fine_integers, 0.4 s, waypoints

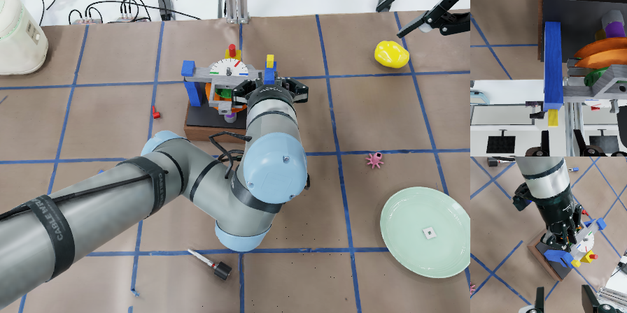R 515 -215 477, 18 44 -88, 61 65 45, 38. L 596 -67 255, 85 -3 -52, 2 100 -3, 26. Camera 177 -28 802, 42 4 -91, -1 -100 -5
51525,-21504,47736,10648,28373,7666,3802,59617,-6747,25474,-10,21216,-400,2589

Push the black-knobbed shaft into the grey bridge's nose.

51520,-21506,47733,10647,28376,7656,3860,47102,-4666,33675,-4771,22558,1148,2550
